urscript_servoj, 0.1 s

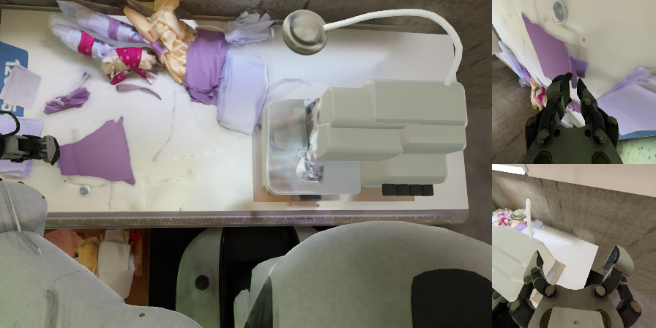R joints -96 -70 148 -119 -13 -48 73, 354 -441 337, 88 39 -27, 40 -92 -1, 121. L joints 32 -42 26 -8 103 54 85, 316 532 36, 3 -58 -81, -9 81 -58, 8. Camera 159 190 859, 13 -12 -98, -6 -99 11
servoj([-1.6725, -1.2138, 2.5898, -2.0690, -0.2200, -0.8310, 1.2773]) # right
rq_move(0) # right
servoj([0.5596, -0.7362, 0.4606, -0.1327, 1.7975, 0.9492, 1.4838]) # left
rq_move(238) # left

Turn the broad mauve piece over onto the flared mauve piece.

rq_move(204) # left
